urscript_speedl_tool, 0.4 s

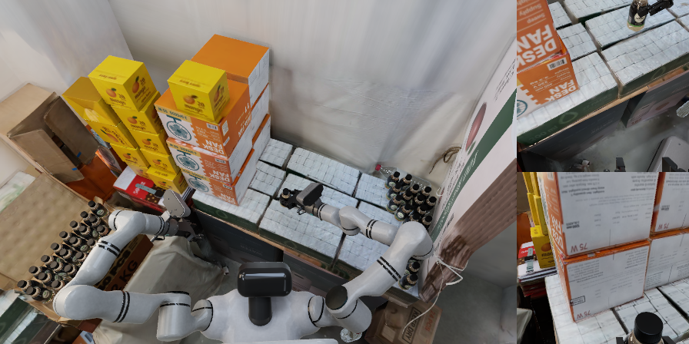R 88 1110 590, -57 56 60, 72 0 69, 45. L -244 1033 415, 37 89 27, 60 -1 -80, 46. Camera 1303, -2 84 54, 100 2 0

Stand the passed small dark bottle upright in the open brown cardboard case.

speedl(in_tool([0.015, -0.142, 0.024, 0.55, -0.01, -0.36]), a=5) # right
rq_move(255) # right
speedl(in_tool([0.120, 0.040, 0.051, -0.22, 0.02, 0.45]), a=5) # left
rq_move(73) # left
